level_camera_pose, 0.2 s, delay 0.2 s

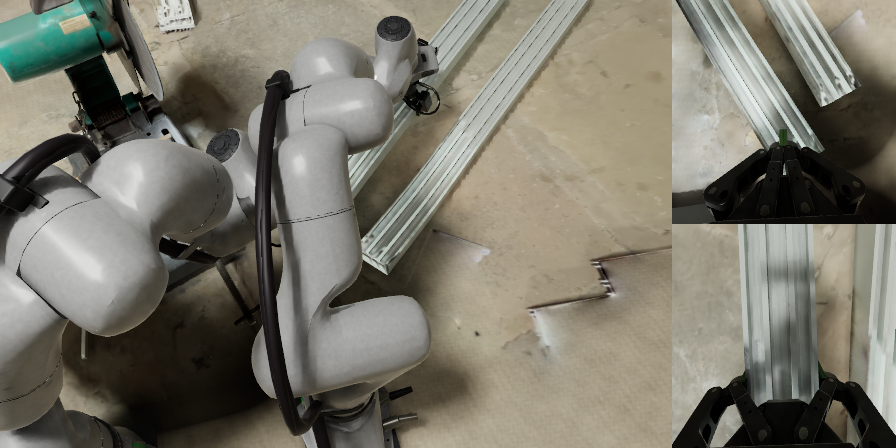R 177 1058 1017, 17 94 29, 84 1 -54, 90. L -55 1005 659, 38 90 23, 47 2 -88, 0. Camera 1107, 0 85 53, 100 0 0
R544764504517594529584501446090 L486751415538590523547502412000

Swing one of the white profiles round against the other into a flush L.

R544754506519594530584500446050 L486745413538590521547501412000
